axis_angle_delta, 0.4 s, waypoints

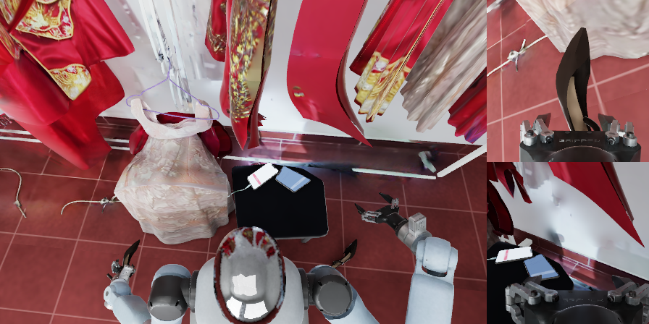R 306 -449 723, 75 31 -58, 38 -92 1, 104. L 140 634 204, 49 29 -82, -31 -82 -48, 72. Camera 2 5 1747, 41 0 -91, -2 -100 -1

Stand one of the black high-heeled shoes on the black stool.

left position: 2.4 5.2 22.6; rotation: 0.70 -0.69 -0.20 26.2; gripper: 3.2
